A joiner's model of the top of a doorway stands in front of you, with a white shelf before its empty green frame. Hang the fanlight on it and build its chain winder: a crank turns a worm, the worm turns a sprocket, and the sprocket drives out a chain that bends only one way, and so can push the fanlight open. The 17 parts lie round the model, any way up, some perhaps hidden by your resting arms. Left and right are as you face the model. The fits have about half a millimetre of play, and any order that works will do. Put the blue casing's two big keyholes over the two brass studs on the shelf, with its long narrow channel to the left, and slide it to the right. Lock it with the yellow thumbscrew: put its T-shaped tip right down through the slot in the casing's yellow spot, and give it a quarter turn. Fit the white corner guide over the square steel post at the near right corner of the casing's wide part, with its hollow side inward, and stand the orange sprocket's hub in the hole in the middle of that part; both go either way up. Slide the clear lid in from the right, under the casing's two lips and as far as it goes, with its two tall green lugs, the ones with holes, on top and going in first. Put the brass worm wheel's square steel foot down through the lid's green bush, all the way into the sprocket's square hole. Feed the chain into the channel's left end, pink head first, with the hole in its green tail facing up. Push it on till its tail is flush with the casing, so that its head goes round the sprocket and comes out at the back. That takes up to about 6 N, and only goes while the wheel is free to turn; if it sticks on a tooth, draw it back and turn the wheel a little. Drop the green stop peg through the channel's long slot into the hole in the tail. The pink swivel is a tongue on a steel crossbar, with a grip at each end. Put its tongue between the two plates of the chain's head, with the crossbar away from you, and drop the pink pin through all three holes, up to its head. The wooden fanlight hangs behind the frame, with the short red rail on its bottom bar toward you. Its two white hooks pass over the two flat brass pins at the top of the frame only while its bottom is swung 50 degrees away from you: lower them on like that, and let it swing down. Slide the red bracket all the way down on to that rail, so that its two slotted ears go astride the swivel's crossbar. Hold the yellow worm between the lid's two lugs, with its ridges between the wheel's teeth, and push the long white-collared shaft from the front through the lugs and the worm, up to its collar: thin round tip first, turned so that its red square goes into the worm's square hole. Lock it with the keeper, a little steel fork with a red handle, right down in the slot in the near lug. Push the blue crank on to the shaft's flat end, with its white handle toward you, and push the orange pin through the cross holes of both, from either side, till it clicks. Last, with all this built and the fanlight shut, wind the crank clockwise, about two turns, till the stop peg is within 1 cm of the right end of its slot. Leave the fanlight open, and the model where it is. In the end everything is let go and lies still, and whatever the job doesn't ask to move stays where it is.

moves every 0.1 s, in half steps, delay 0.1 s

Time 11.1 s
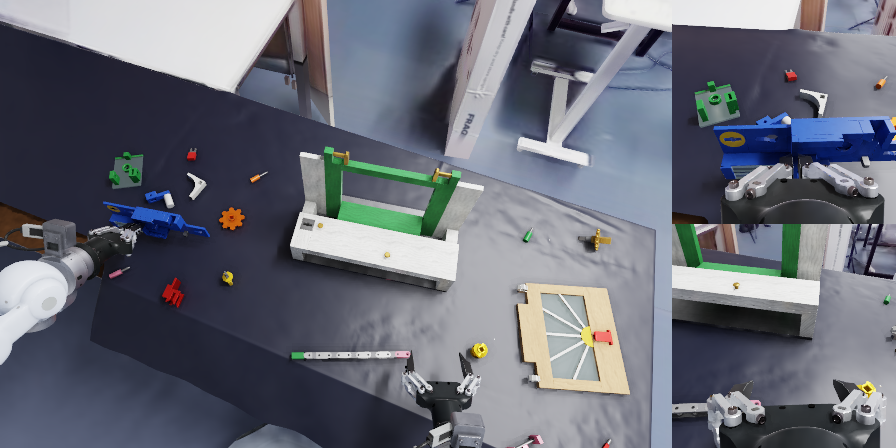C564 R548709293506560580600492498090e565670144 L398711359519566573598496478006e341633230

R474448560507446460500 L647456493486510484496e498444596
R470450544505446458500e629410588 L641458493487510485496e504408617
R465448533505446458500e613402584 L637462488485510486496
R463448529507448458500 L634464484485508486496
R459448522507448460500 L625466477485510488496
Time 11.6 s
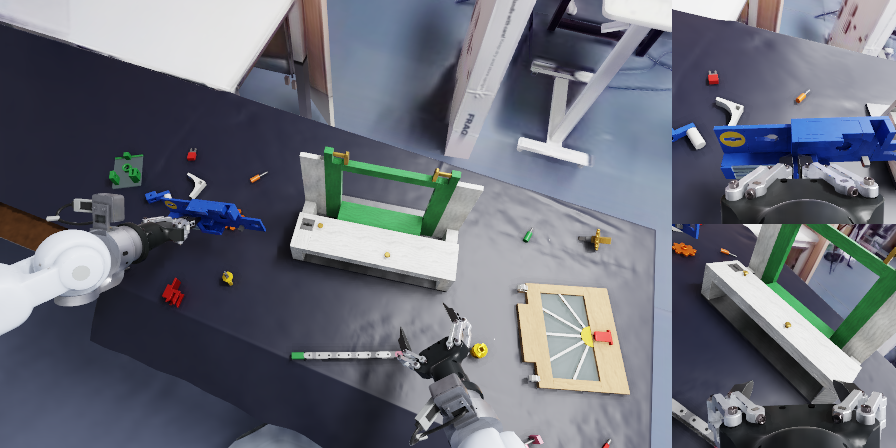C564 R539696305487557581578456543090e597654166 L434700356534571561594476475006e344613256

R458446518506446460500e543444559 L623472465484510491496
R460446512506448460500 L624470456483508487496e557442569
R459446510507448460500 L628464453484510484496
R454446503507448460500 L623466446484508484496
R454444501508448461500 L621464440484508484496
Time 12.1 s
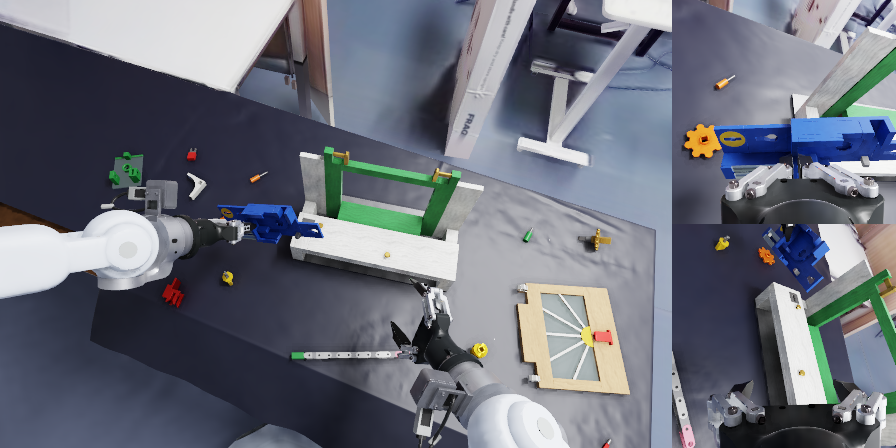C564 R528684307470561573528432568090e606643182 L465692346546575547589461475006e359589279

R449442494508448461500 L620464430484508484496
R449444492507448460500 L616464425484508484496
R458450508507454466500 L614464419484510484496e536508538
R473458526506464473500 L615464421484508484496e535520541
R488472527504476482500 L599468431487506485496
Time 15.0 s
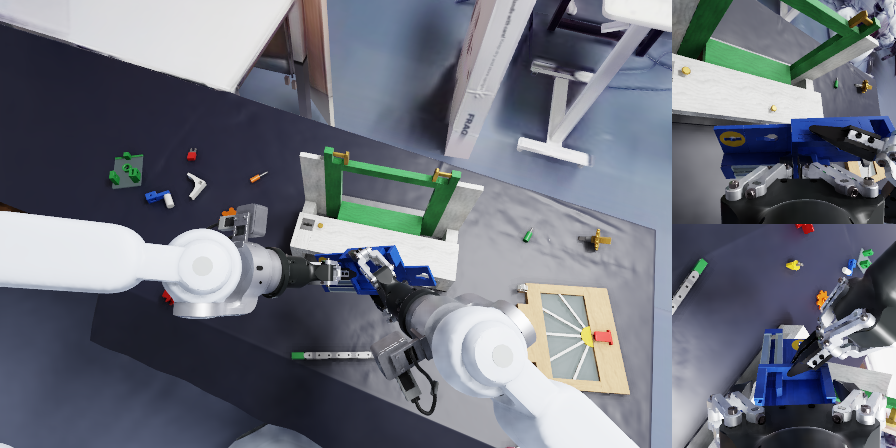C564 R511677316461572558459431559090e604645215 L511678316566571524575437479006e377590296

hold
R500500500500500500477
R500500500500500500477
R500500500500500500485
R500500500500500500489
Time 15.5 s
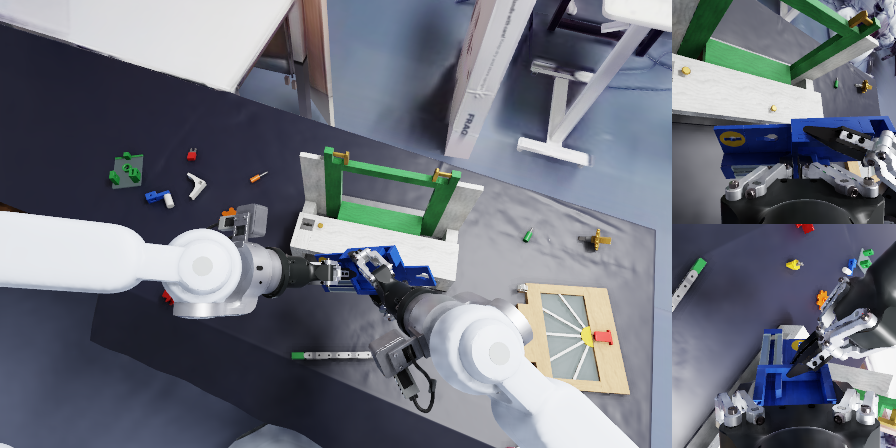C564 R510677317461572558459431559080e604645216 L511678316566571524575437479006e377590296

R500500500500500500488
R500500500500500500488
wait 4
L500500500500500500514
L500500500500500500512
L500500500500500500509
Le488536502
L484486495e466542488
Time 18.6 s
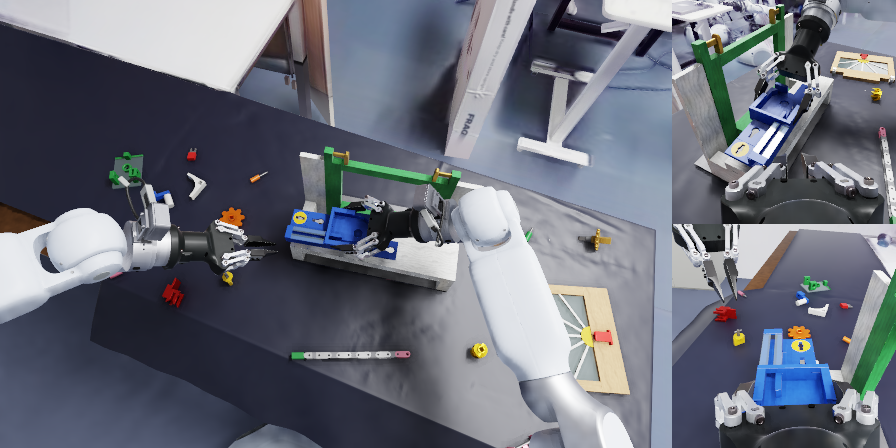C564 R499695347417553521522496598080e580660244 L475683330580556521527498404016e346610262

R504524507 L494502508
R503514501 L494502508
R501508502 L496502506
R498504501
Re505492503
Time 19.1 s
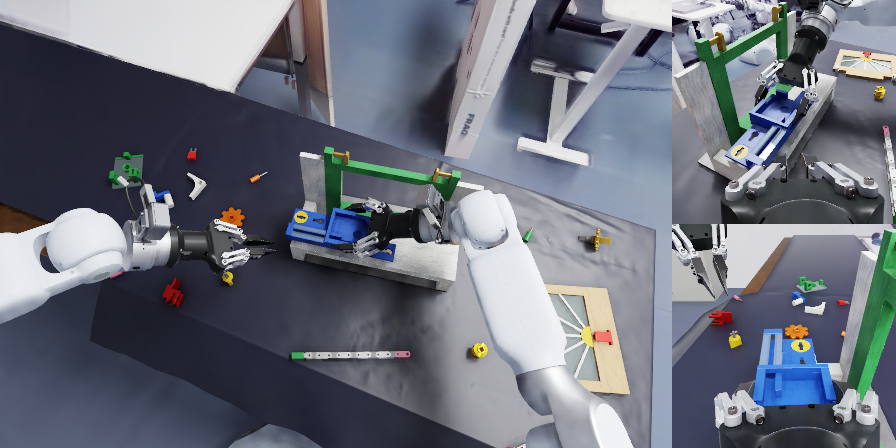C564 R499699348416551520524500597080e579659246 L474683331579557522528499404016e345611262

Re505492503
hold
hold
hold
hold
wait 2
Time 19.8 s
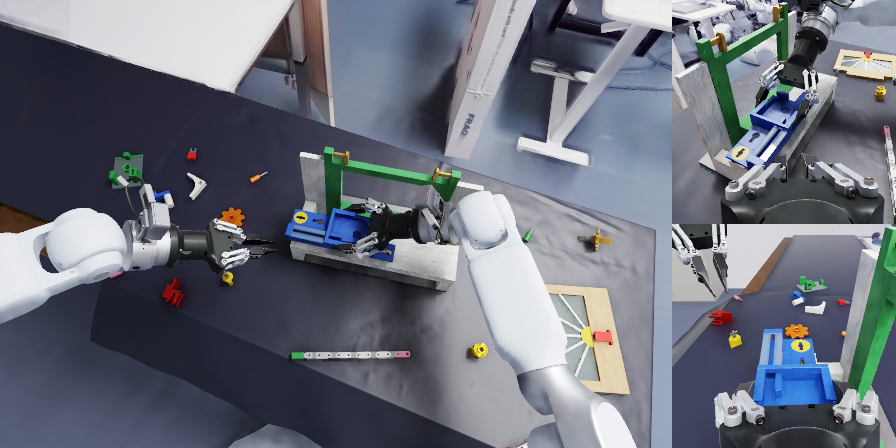C564 R499699348416551520524500597080e579659246 L474683331579556523528499404016e345611262

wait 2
R499506498
R497512499497498499490
R497512499
R498508501
R500504500
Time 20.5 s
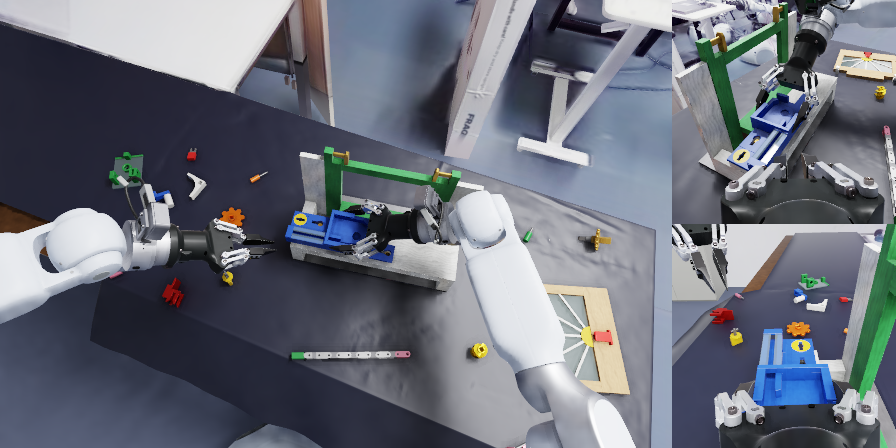C564 R499701348416551519523501597080e579658247 L474683331579556523528499404016e345611262

R497506499e509486501
R497504499e509484503
R504506499
R503504501
hold
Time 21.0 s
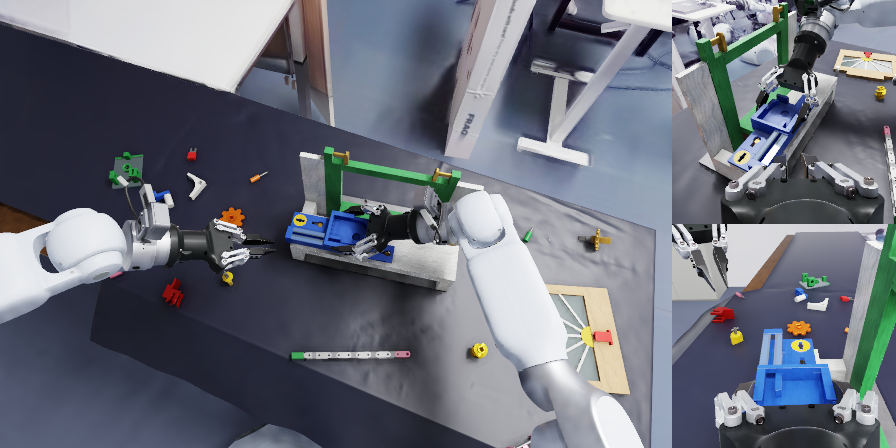C564 R499701348416551519523501597080e580656247 L474683331579556523528499404016e345611262

hold
R499502498
hold
R499504498e509488501
R500504500e509486501
R504510501
R502512499
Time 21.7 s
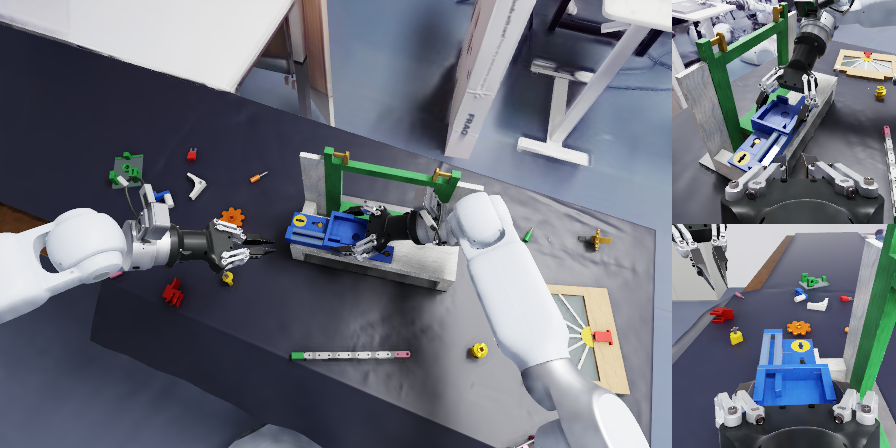C564 R499702348416551519523501597080e581655248 L474683331579556523528499404016e345611262

R500512500
R500514500
R500500500
R500500500
hold
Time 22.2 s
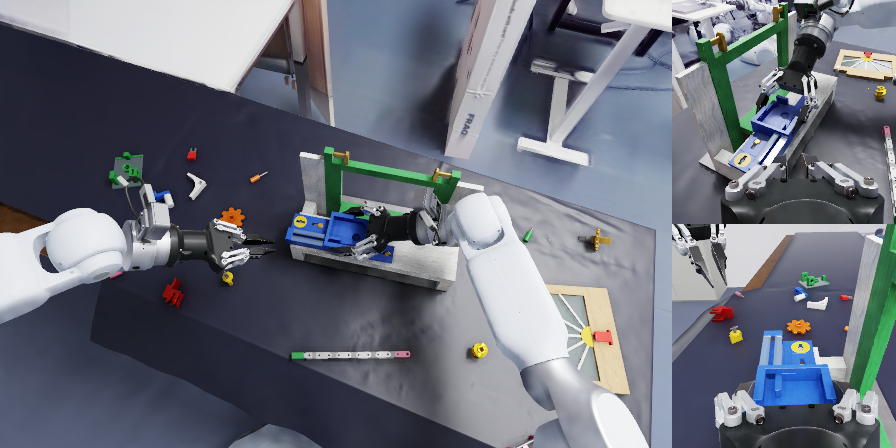C564 R498703348416551519523502597080e581655248 L474683331579556523528499404016e345611262

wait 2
R499502498
R499504496
R499504496
R499504498
R499504498
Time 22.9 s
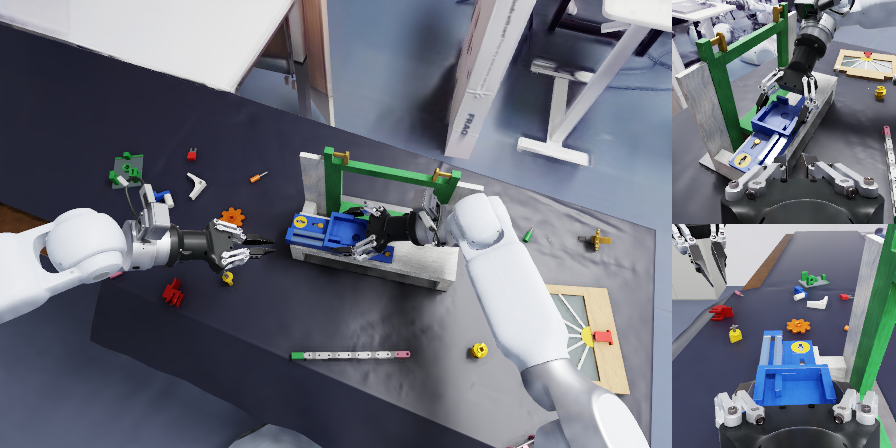C564 R498703348416551519523501597080e581655247 L474683331579556523528499404016e345611262

R499504498
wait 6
R500504500501500504490
R501504502500500506490
R503506501
R503506501
R501504502
R501504502
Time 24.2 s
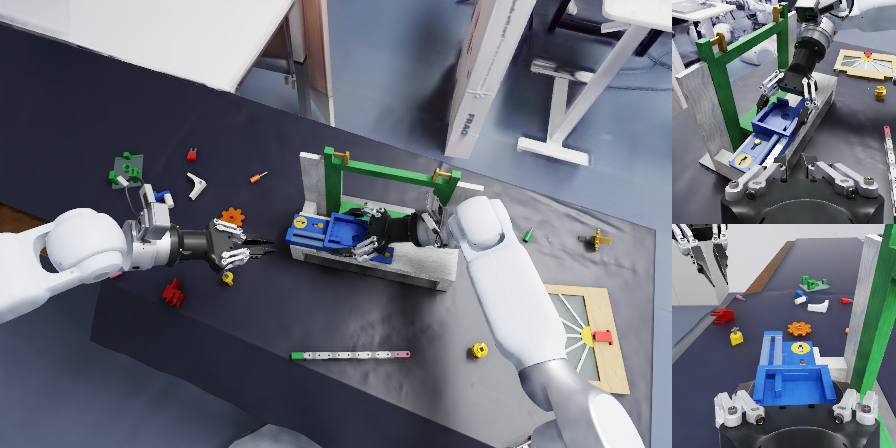C564 R498703348414548519522502597080e580656247 L474683331579556523528499404016e345611262

R501504502
R501504502
R501504502
R501504502
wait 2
R501498502
R500492500
R500488500
R500482500503500501490
R500484500
R500488500
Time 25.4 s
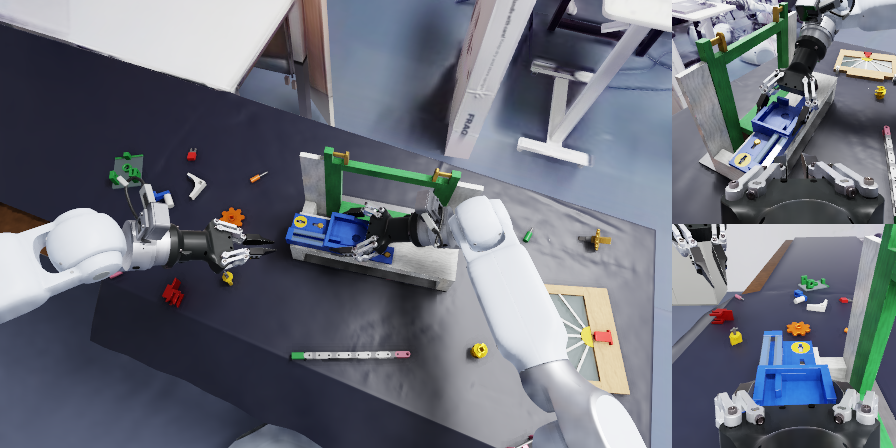C564 R499703348415549519523502597080e581656247 L474683331579556523528499404016e345611262

R500492500
R500494500e507488502
R500494500e508486504
hold
R500500500
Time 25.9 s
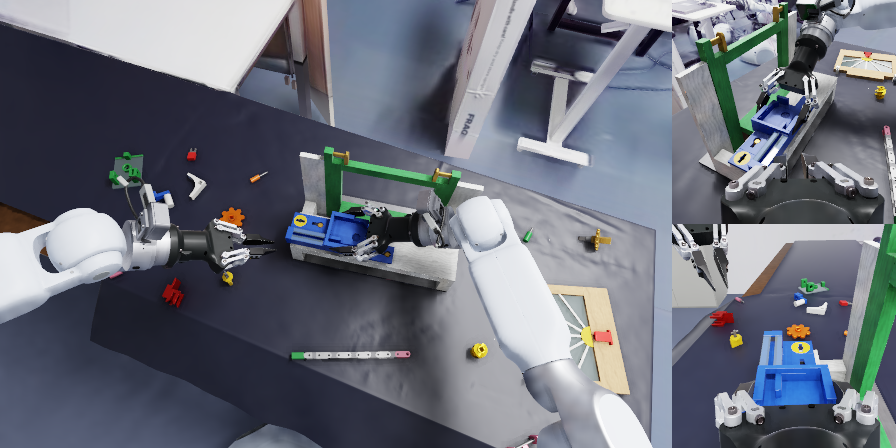C564 R499702348414548520523501597080e582655247 L474683331579556523528499404016e345611262

hold
hold
R500502500
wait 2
R500504500
R500506500e503490503
R500508500e503490503
R500510500
R500508500
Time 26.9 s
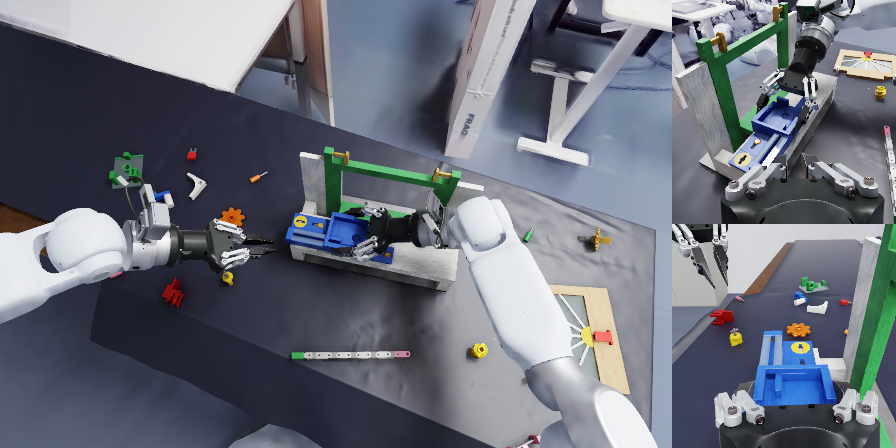C564 R499703348414548519523501597080e582653248 L474683331579556523528499404016e345611262

R500510500
R501506502
R503504501
R503504501
R503504501
R503504501
R503504501
R503504501
R503504501
hold
R503502501
R504502501
R506502500
R506502500
R508500499
R510500499
R512500498
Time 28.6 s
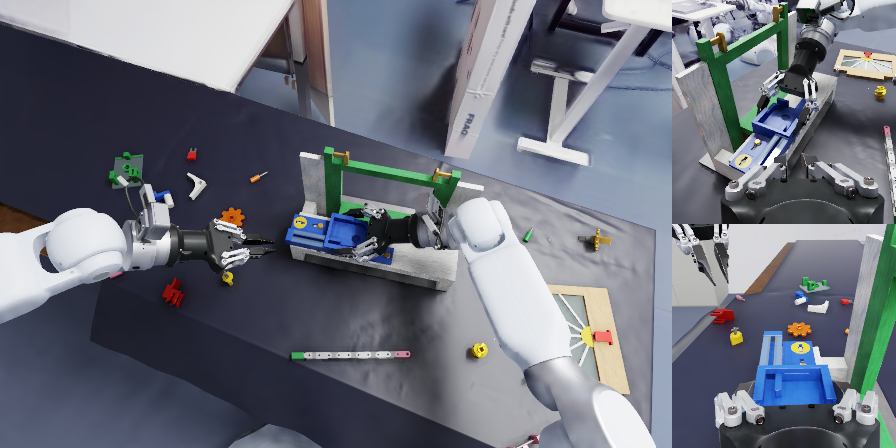C564 R499703348414548519522501597080e582654248 L474683331579557523528499404016e345611262

R514500497
R516500497
R518500496
R518500496
R521500495e513486496
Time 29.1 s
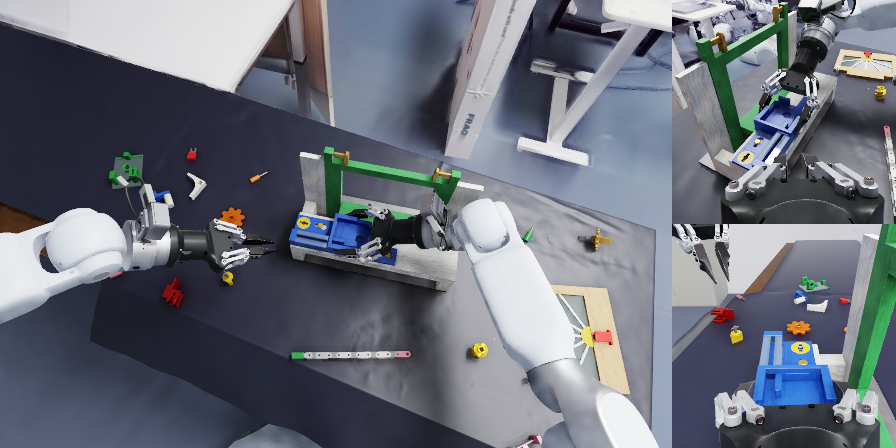C564 R500703347414547519523501597080e583653247 L474683331579557523528499404016e345611262

R500500500
R500500500500500500490
hold
hold
hold
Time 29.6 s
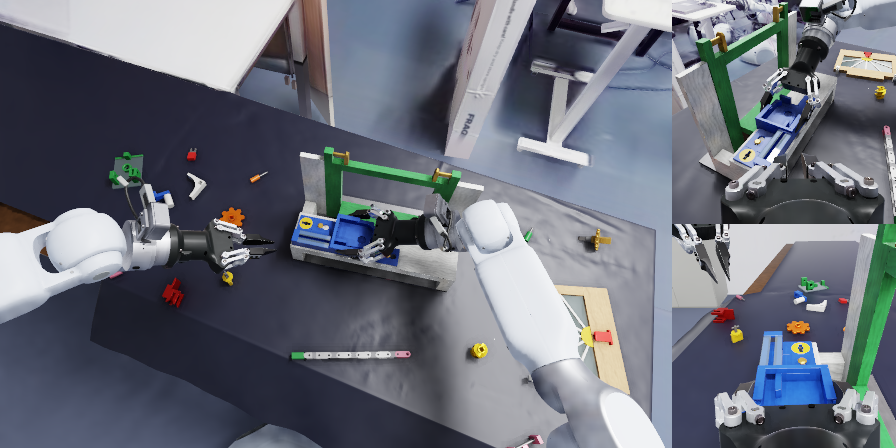C564 R502703347414547520523501597080e584652247 L474683331579557523528499404016e345611262

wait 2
R502500499
R508500497
R513500496
R511500496
R508500497
R506500498
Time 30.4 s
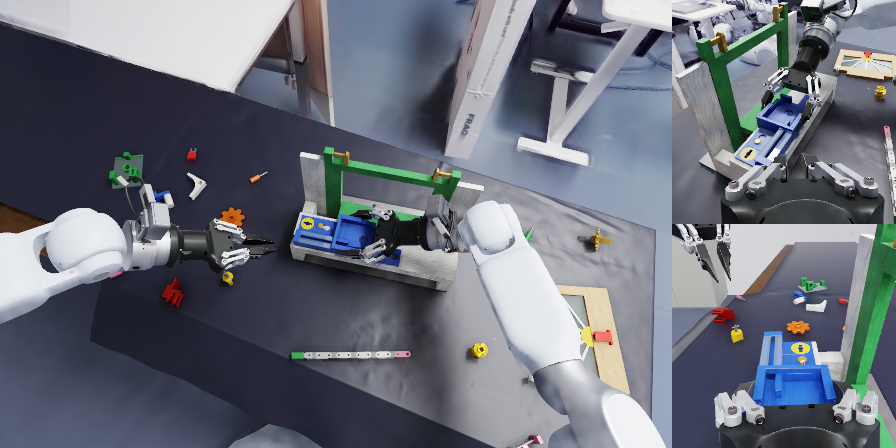C564 R502703347414547520523501597080e584652247 L474683331579557523528499404016e345611262

R506500498
R508500497
R508500497
R508500497
R508500497
R506500498499500498514 L480516498500498500525
R506500498499500498511 L460532494501496502525
R502498499500500500508 L435556490497494503516
R492494501 L422568488497494503500
R508486497 L412576490496492506500
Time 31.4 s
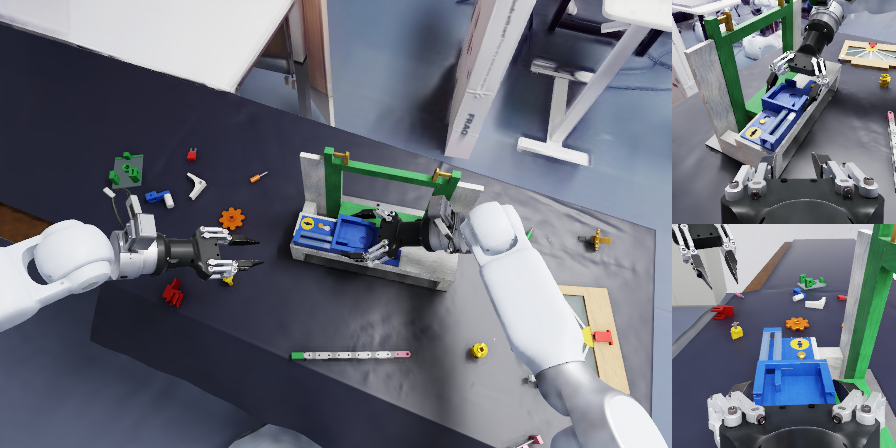C564 R504704347414548520523501597089e585652246 L465690330578557525530500405040e343613255

R525478494 L413576487496490506500
R540468495501500504500 L413574487497492505500
R543458496503502508500 L413576485497492505500
R537442504503506528460 L423566490497492505500
R530424509503510547460 L437556489497494503500
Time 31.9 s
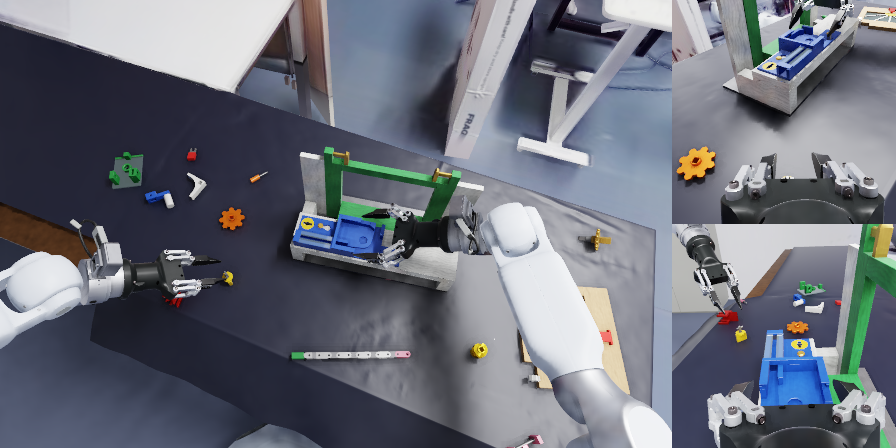C564 R511697345411542521524503597084e588651242 L443709328573561530537501407040e340615244

R519438481500512549460e514530453 L455540492
R507442451501512546462 L466532493497498503500
R488452413501508540474 L484516495
R471452388501506535487 L497504497
R469456394501504529500
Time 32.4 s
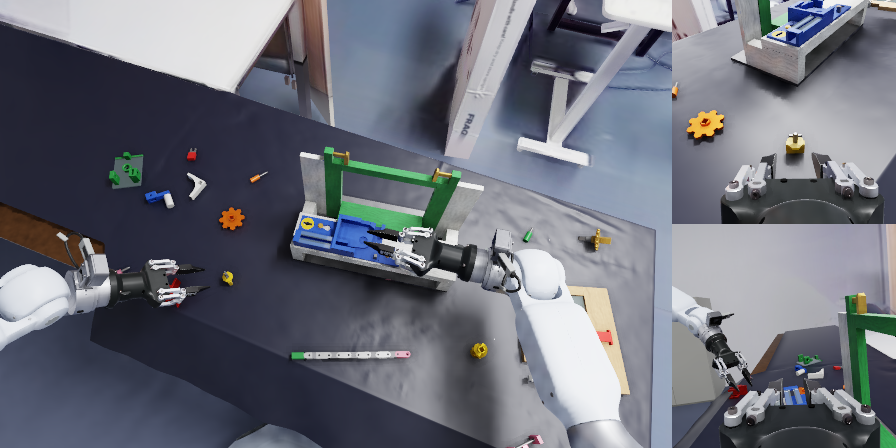C564 R514682334405503531531513594023e593659226 L434716327571563531540500408040e339615241

R472460410502502525500
R479468437502500518500
R487480454502500512500
R493484479502502506500
R496492493
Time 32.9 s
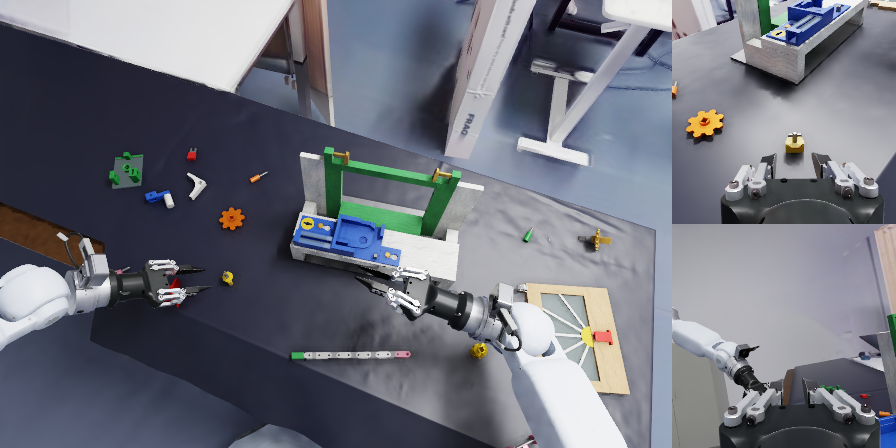C564 R510676316406487533530518594022e597661208 L434716327571563531540500408040e339615241

R498490501
R500494500
R501494502
R499494503
R498496501
R498496501
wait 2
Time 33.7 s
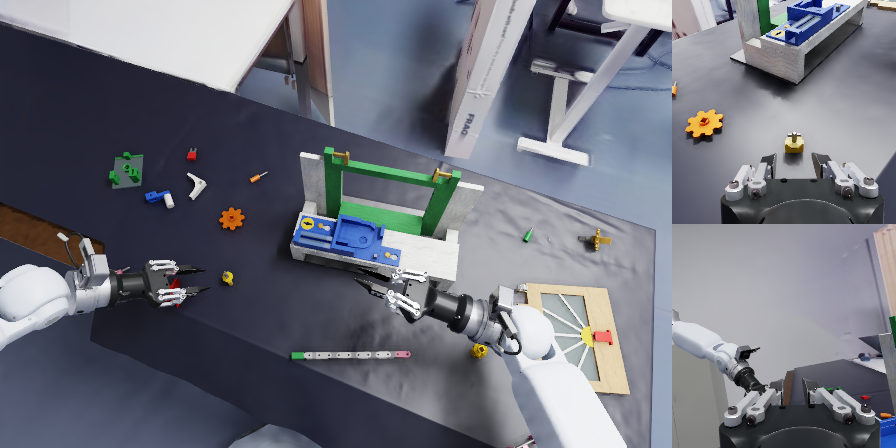C564 R510675316407487533531518593022e597661207 L434716326571563531540500408040e340615242

hold
L515516506
L528526509501498502500
L528528508
L524522502
L516520505
L513516506
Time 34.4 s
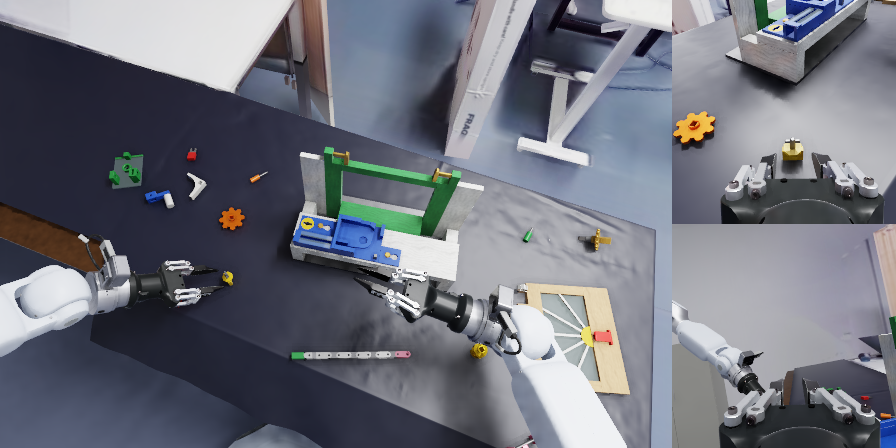C564 R510675316407487533531518593022e597661207 L440721328571563531540501408040e342613252

L508512506
L506510506
L506510506
L508510506
L508510506
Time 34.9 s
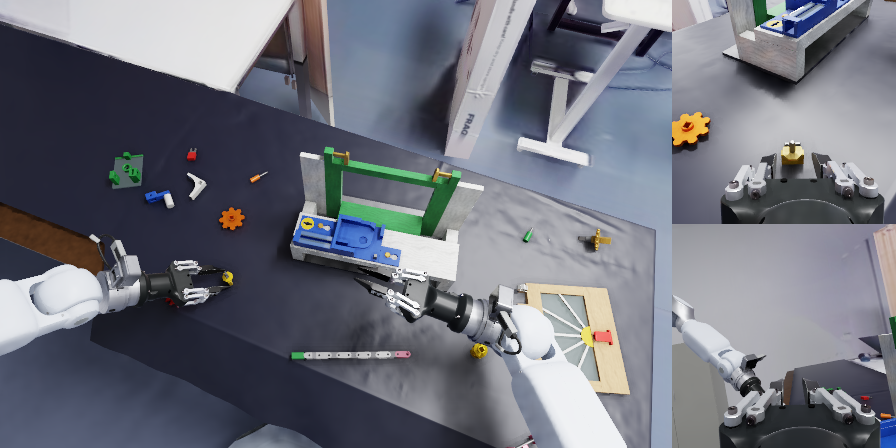C564 R510674316407487533531518593022e597661207 L443724329571564531540500408040e344612258

L504508505
L499504504
L497502503
L499500503500498500474
L499500503500498500474
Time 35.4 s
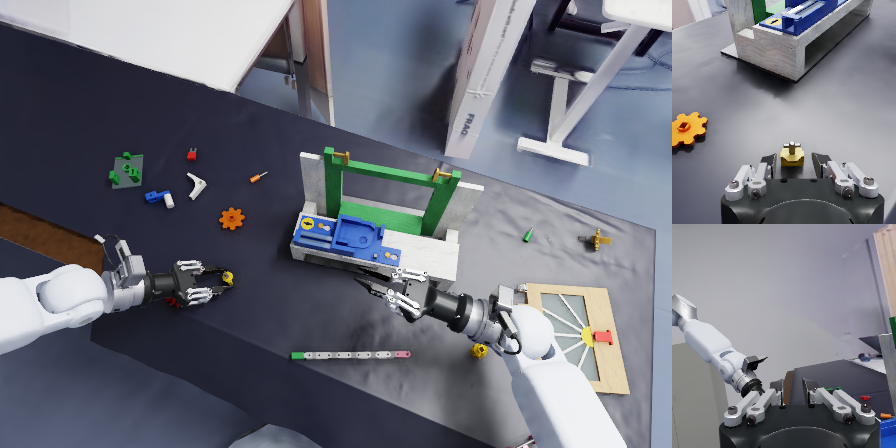C564 R510674316407487533531518593022e597661207 L444725330571564531540500408037e345612261

L499500503500500500483
L500500500500500500490
L500500500500500500490
L500500500500500500490
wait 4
L500484500
L500468500
L509436490495496491490
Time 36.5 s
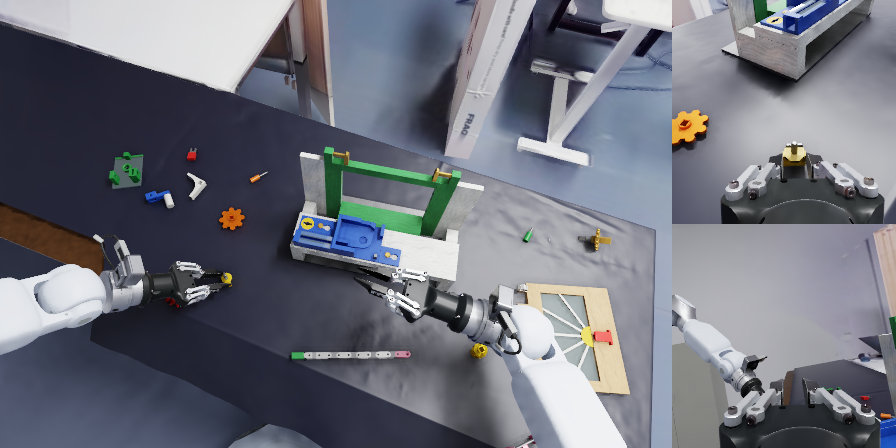C564 R510674316407487533531518593022e597661207 L443724329570564531540500409025e344613258

L516416480489494485490
L528400452475488468490
L536392433464482457490
L535394421459480455490
L538392420459482455490
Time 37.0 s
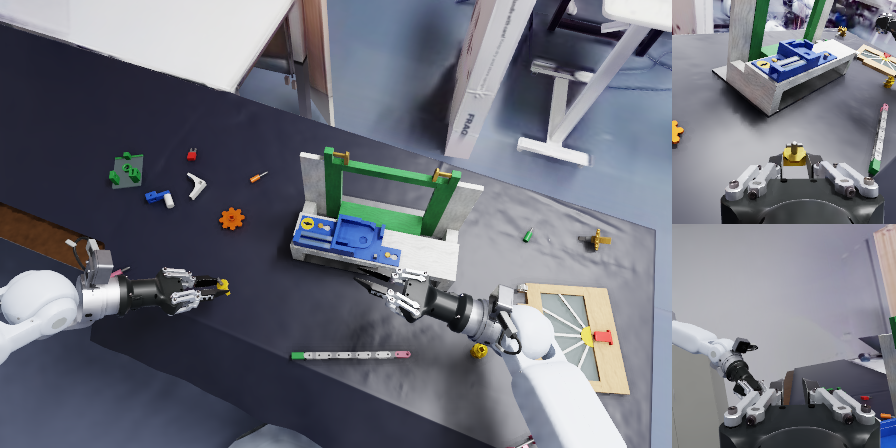C564 R510674316407487533531518593022e597661207 L449702317581552525546467418025e339617236

L541398427459482455490
L540408432459482455490e507524409
L545422445457482455490e509524432
L550430460457480455490
L556448477458482457490
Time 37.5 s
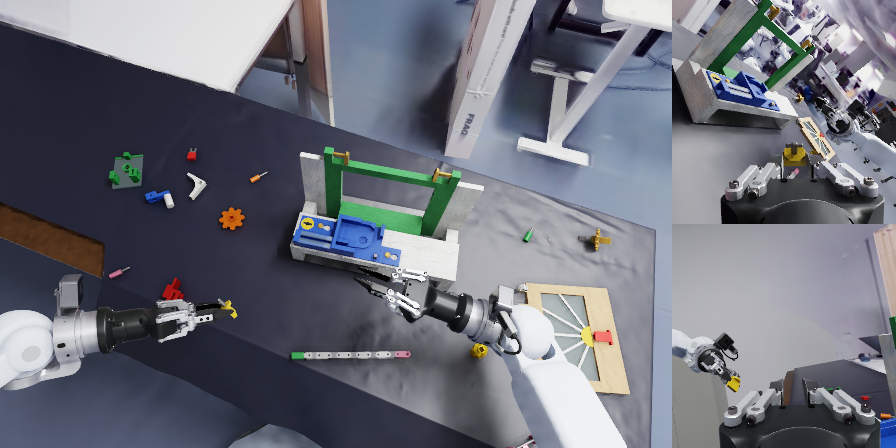C564 R510674316407487533531518593022e597661207 L459678301593525526535422449025e339622217

L561460486457482455490
L567476505457482455490
L571486516457482455490
L577502533458484457490
L580514545456484456490
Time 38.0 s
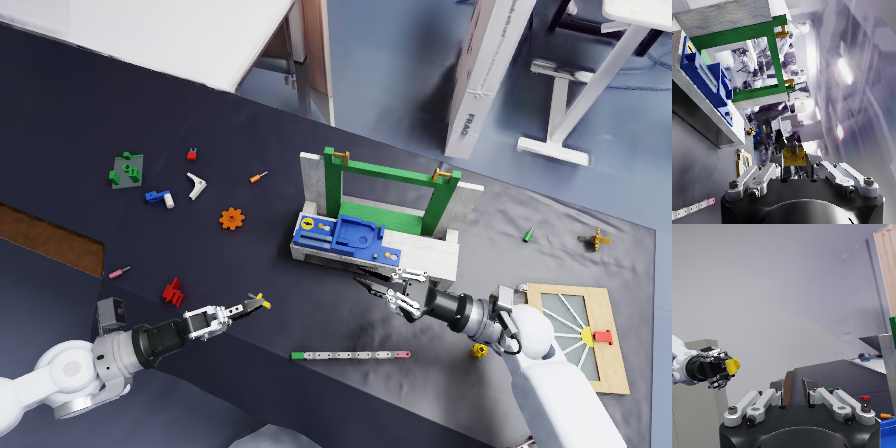C564 R510674316407487533531518593022e597661207 L475669303592498539502401488025e341629227

L586520560452482453490e563698487
L598516566451480447490e599730454
L584502556464484455490
L560504547472488467490
L542506537480490477490
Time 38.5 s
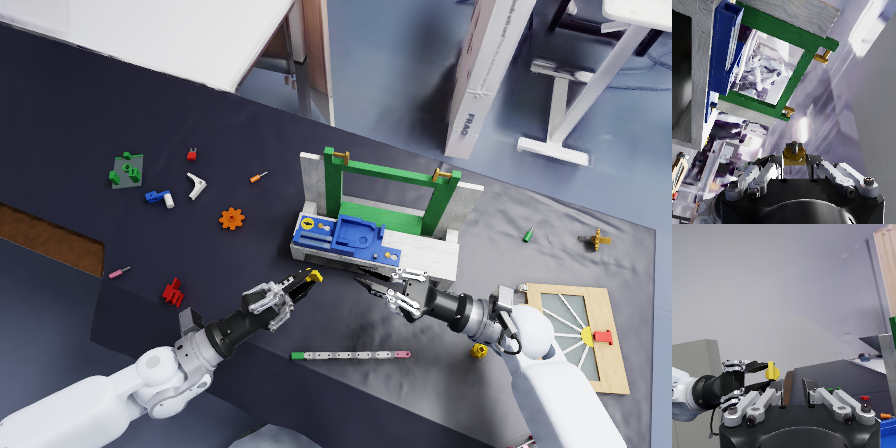C564 R510674316407487533531518593022e597661207 L494673317580483557464410524025e356666228

L528506526486492484490
L513502515493496492490
L504500507
L499498504
hold
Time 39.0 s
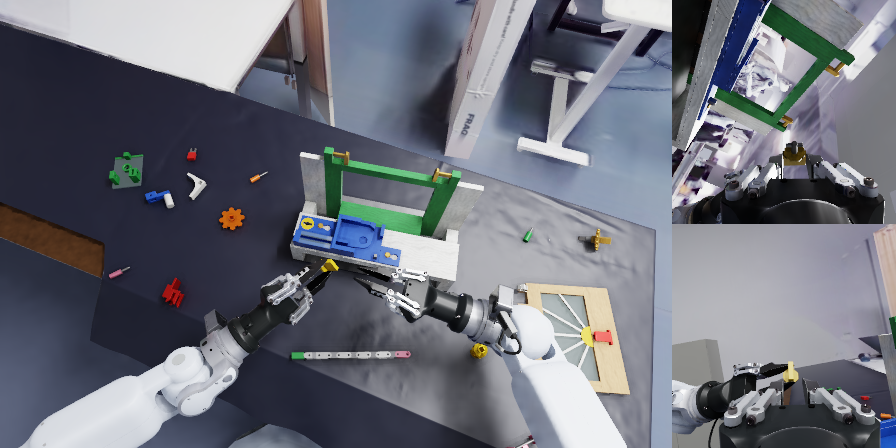C564 R510674316407487533531518593022e597661207 L499674321576480562454416530025e365676227

hold
R479498507
R461498511
R458498506501498502500
R468500505
R475502506
R479500505
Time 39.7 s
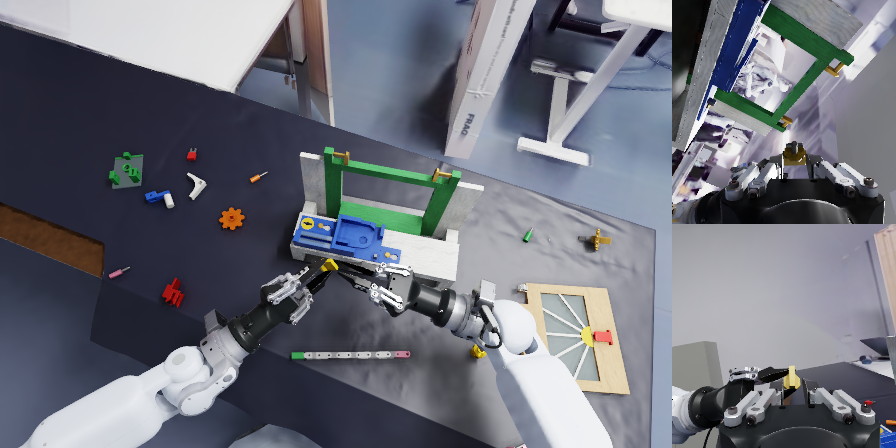C564 R502674318407486533531518593022e595663210 L499674321576480562454416530025e365676227

R484502503
R485502501
R486502503
R484500503
R484500503
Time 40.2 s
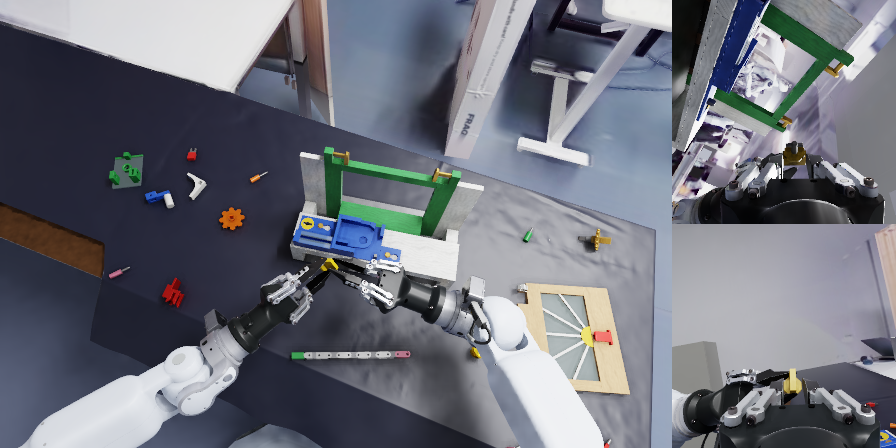C564 R498673320407486533531518593022e594664212 L499674321576480562454416530025e365676227

R489502499
R495502497
R499504498
R499504498498500501478
R499504498498500501478
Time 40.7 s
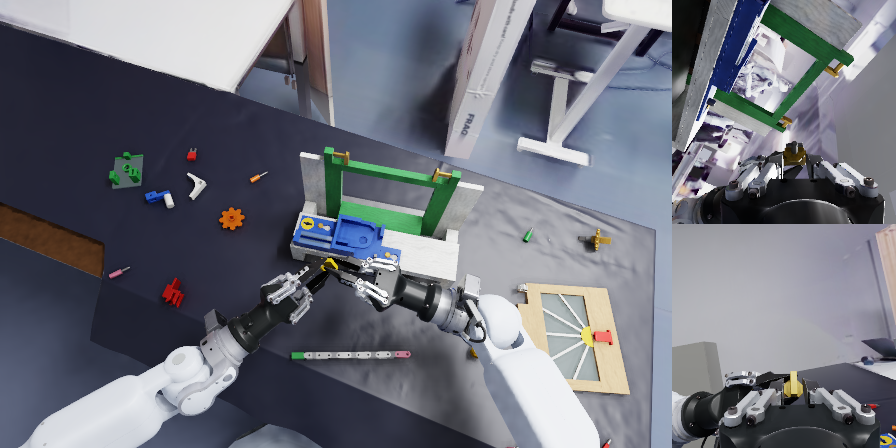C564 R497673320407486533531518594017e594665213 L499674321576480562454416530025e365676227

R499504498500500500489
R499504498500500500495
R499504498500500500495
R499504498500500500495
R499504498
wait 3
L500500500500500500514
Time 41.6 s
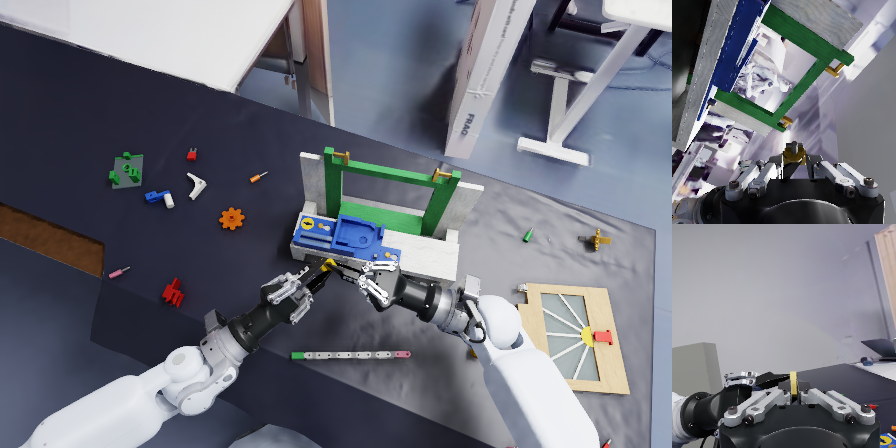C564 R497673320407485534531518593006e594665212 L499674321576480562454416530026e365676227

L500500500500500500512
L500500500500500500508
R503494503
R503494503 L480506484
R501494504 L459512467
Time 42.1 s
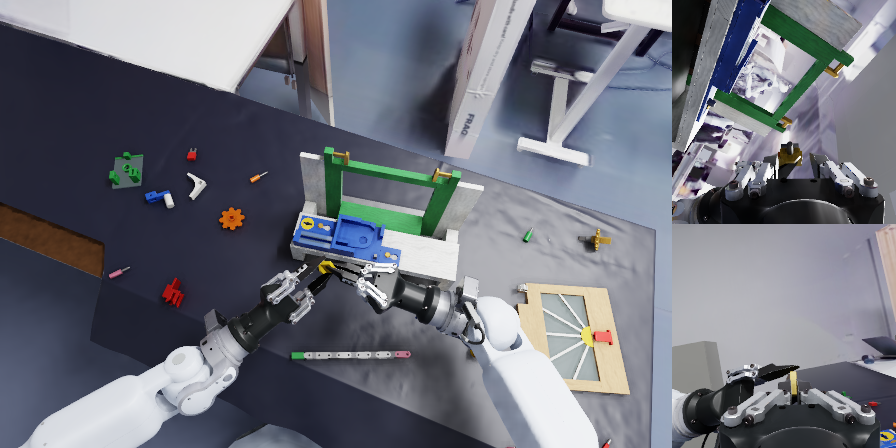C564 R496674319407486533530518594006e594665212 L498674321576480562454416529036e364675227

R504496505 L449514469509504508500
R503498503 L450512477517508513500
R494508521499498484495 L450512502534512525500
R486518539495494468495 L454514520548516535500
R477522563497492453495 L453510535553518537500
